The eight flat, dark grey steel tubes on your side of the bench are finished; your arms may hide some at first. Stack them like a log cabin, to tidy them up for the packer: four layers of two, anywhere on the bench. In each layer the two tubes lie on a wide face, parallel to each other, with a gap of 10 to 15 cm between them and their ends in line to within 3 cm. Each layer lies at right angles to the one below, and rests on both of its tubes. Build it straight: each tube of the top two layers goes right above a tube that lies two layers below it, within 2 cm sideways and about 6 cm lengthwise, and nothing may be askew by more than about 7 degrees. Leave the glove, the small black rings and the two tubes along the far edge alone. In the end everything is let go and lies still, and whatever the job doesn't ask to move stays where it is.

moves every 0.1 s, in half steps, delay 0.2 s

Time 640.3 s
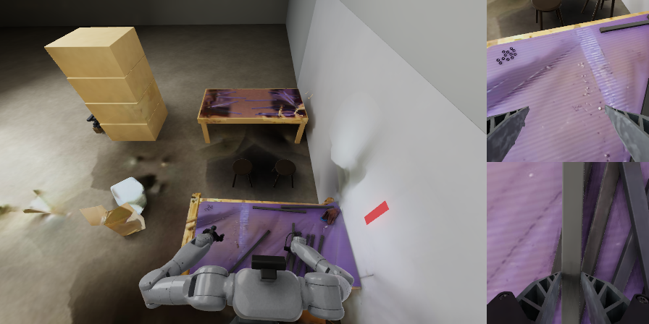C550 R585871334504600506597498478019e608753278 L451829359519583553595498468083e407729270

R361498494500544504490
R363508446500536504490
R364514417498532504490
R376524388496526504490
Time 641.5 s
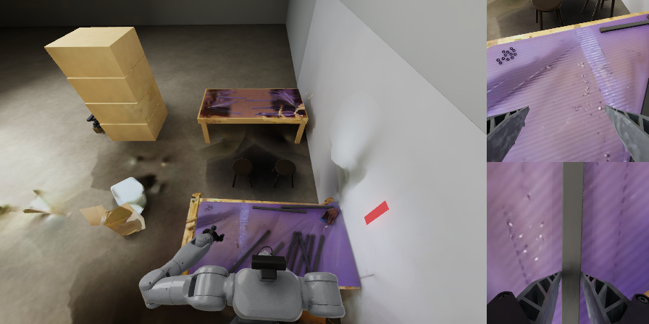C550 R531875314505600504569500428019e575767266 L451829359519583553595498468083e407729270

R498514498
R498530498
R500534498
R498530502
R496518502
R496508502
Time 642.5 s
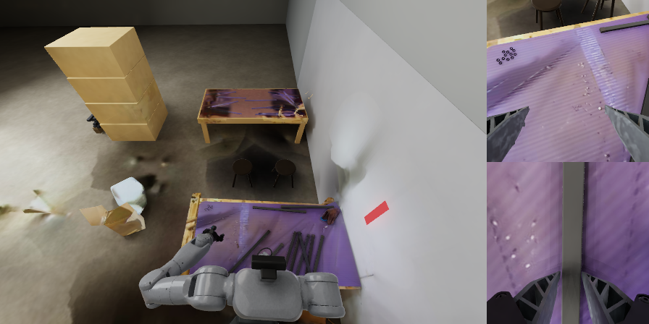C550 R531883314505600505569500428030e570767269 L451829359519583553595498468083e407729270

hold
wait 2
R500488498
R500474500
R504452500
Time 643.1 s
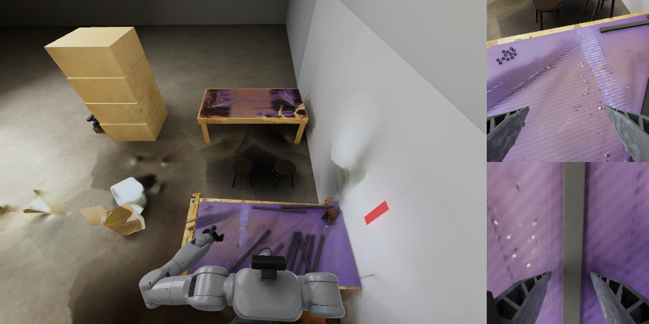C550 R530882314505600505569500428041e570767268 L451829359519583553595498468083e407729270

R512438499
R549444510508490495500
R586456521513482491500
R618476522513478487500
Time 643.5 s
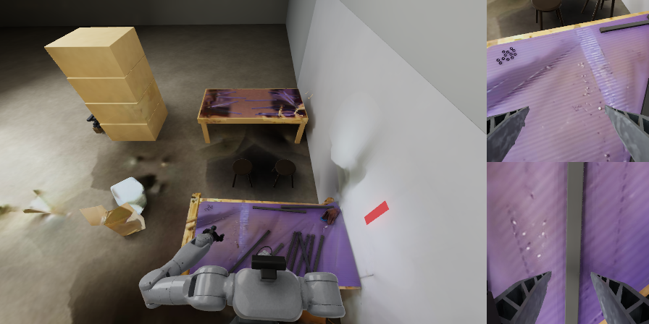C550 R530874314505600504569500428041e575767266 L451829359519583553595498468083e407729270

R624488523515478487500
R629496525515478487500
R628500521515476487500
R620500522515478487500
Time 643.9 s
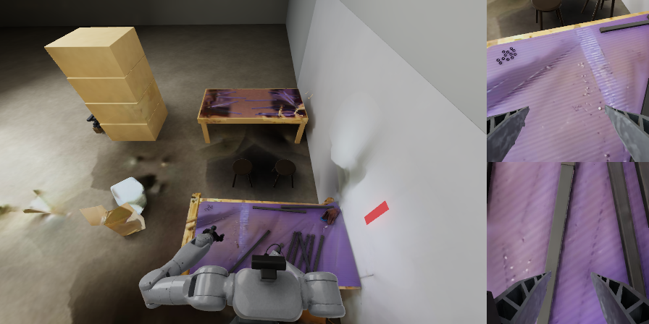C550 R551868320510598517580502440041e592763262 L451829359519583553595498468083e407729270

R612500516513480487500
R581500513509486489500
R561500509505490492500
R528500504502494496500
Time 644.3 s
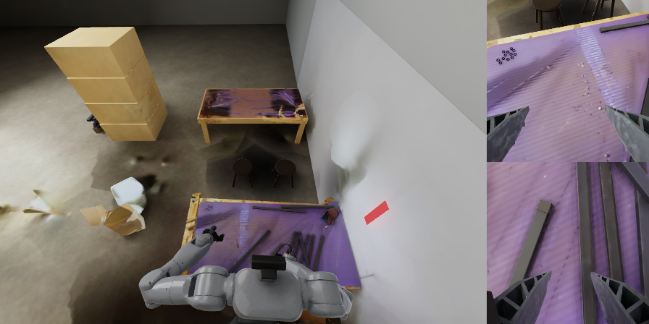C550 R572867325514595529588501453041e604757261 L451829359519583553595498468083e407729270

R516500501
R504500502
hold
hold
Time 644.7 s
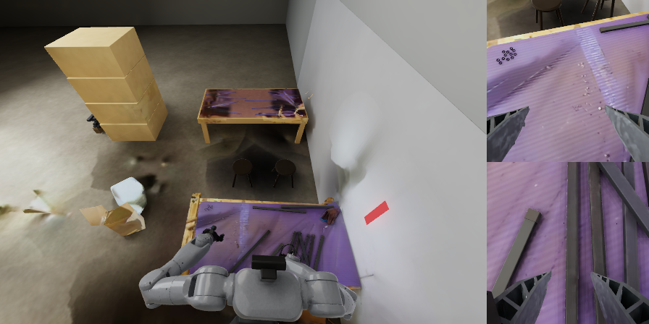C550 R577867326515594530590500456041e606756262 L451829359519583553595498468083e407729270

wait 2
R502532500
R500564498
R496572496
R490564499
R492540503
R492522501
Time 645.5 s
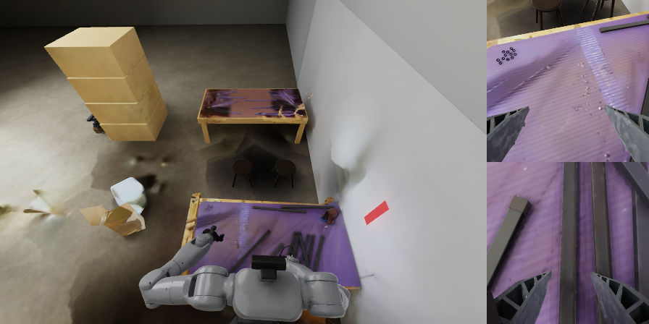C550 R578877325516594530590499456041e601759264 L451829359519583553595498468083e407729270

R494508505502500502460
R496502500500500502460
R496500500500500500473
R496500500500500500482
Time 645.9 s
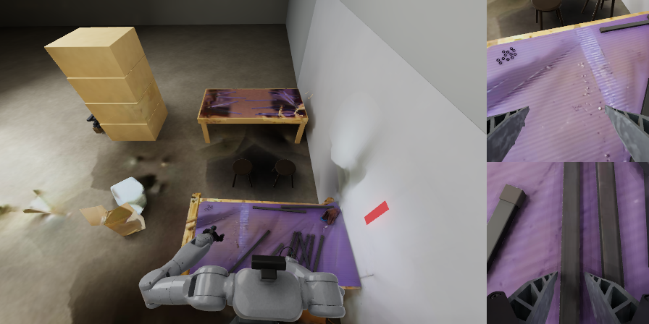C550 R578883326515594531590500456028e597761266 L451829359519583553595498468083e407729270

R496500500500500500482
R496500500500500500482
R496484500
R498470500
R492454505500496502490
R489446507500490500490
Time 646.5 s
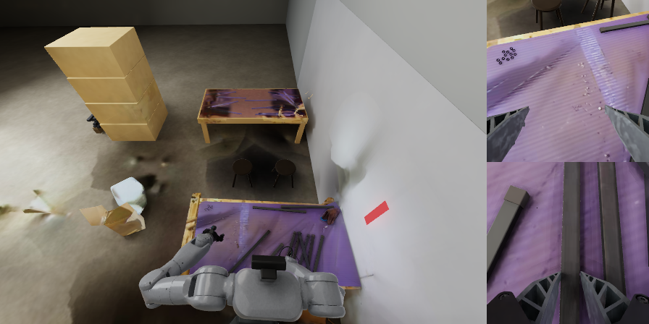C550 R576881326515594531590500456019e598761266 L451829359519583553595498468083e407729270

R465458517502478500490
R446474523502466500490
R432486528500460500490
R427488536500456502490
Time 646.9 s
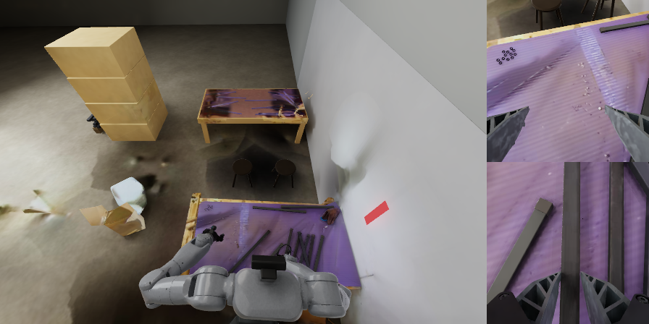C550 R571873327512594532594499467019e603758265 L451829359519583553595498468083e407729270

R423490537502452502490
R427494534502452500490
R425496535500448500490
R423498537500446502490
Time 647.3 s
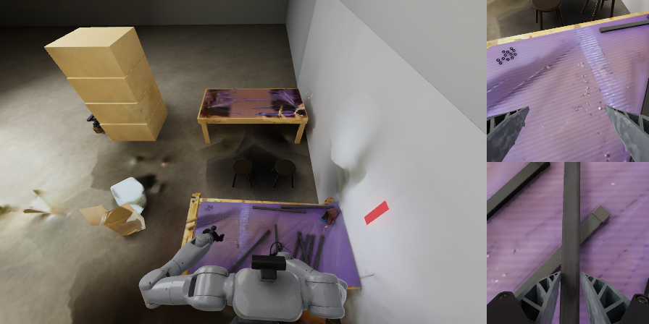C550 R557871333501594534600500499019e601759272 L451829359519583553595498468083e407729270

R425498539502444502490
R427500536502442500490
R433502534502444500490
R437504536502448500490
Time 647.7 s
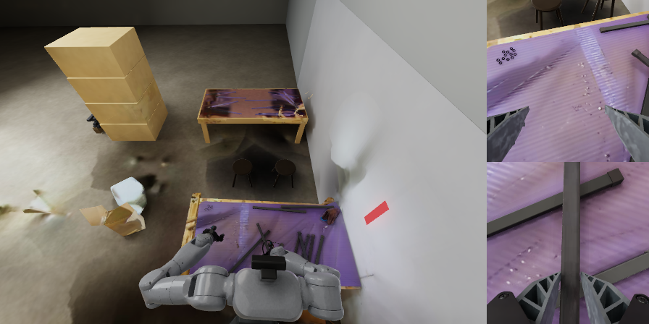C550 R542872338487594531592501538019e597759282 L451829359519583553595498468083e407729270

R454504528502460500490
R466502523502472500490
R483500512502486500490
R493498507
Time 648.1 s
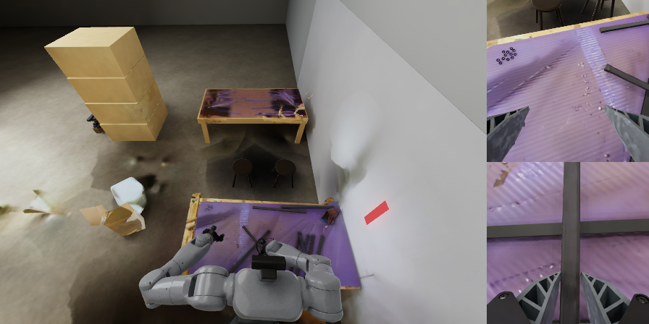C550 R531873343477594525575500566019e591757292 L451829359519583553595498468083e407729270

hold
hold
R498514502
R496528502
R498534500
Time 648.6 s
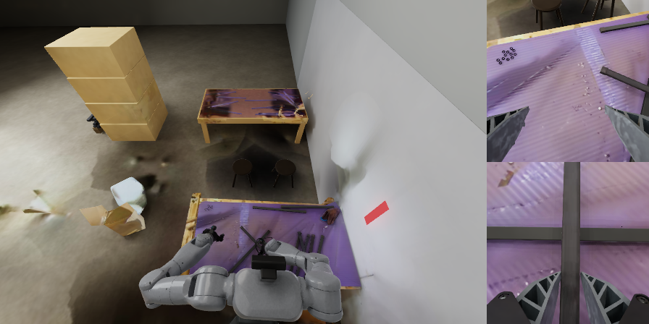C550 R530873344477594525572500569019e589757293 L451829359519583553595498468083e407729270

R496532498
R496522496
R498512496
R498504496498500500524
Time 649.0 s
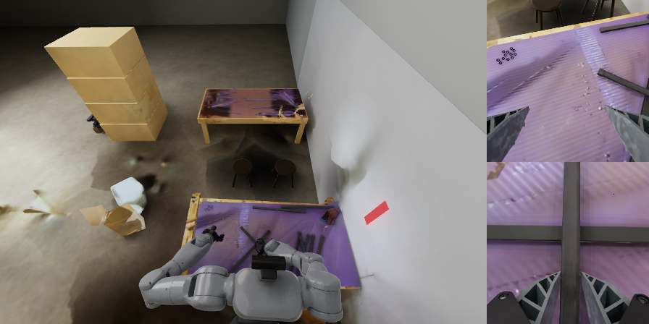C550 R530878345476594525572500569019e583759294 L451829359519583553595498468083e407729270

R500504496498500500524
R500502496500500500519
hold
hold
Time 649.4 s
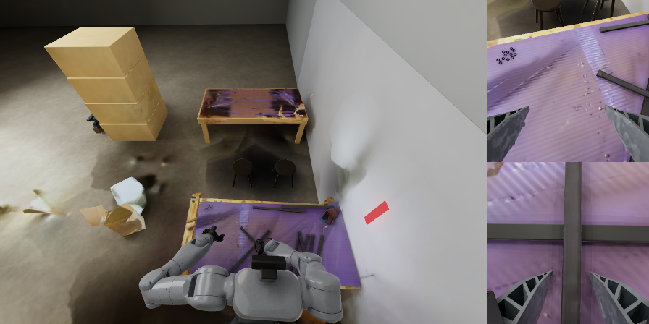C550 R529880344476594525572500569040e581759294 L451829359519583553595498468083e407729270

R504502496
R504502498
R502486498
R502470498
R510446499500502500500
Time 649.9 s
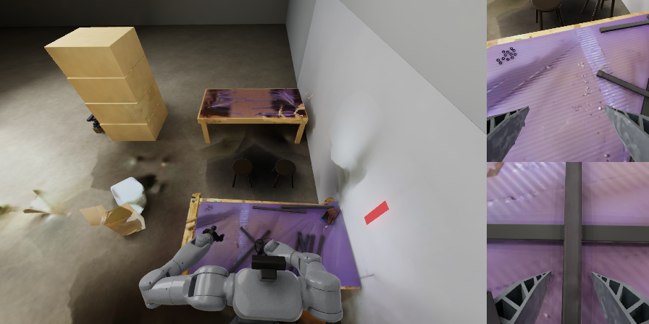C550 R529880344477594525572500569042e582759294 L451829359519583553595498468083e407729270

R522430500500506500500
R565440490500516502500
R606460477500524502500
R643484460500530498500
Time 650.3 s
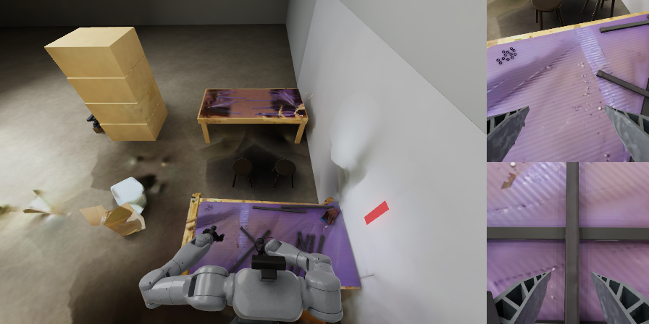C550 R532869343477594525574500567042e594756292 L451829359519583553595498468083e407729270

R647492457500530498500
R647498453498530498500
R647500455498532498500
R645500457500532498500
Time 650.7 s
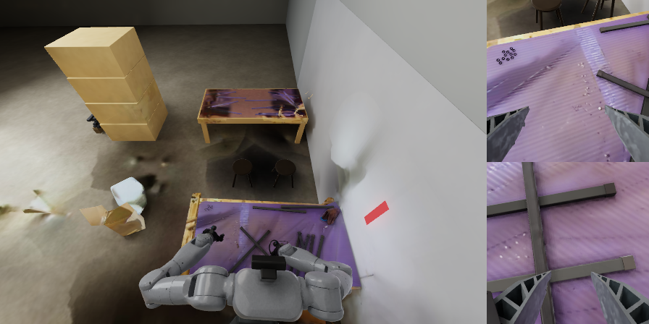C550 R556865337482594530586501551042e611750281 L451829359519583553595498468083e407729270

R645500455500532498500
R645500455498530498500
R645500455498530498500
R635500460500528496500
